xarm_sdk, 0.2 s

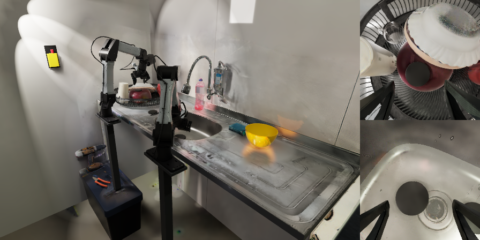R 337 -11 72, 55 31 -77, 49 -87 0, 98. L 325 471 280, 5 52 -85, 100 -9 0, 76. Camera -460 -996 664, 57 72 -39, 78 -62 0
right.set_servo_cartesian([336.6, -11.1, 72.2, 179.7, -39.2, 29.6])
right.set_gripper_position(850)
left.set_servo_cartesian([324.8, 471.1, 280.4, 179.9, -31.7, 84.8])
left.set_gripper_position(659)

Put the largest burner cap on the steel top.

right.set_servo_cartesian([332.9, -1.2, 69.3, 179.3, -36.6, 37.5])
left.set_servo_cartesian([323.4, 470.2, 279.4, 180.9, -31.3, 84.1])
left.set_gripper_position(652)
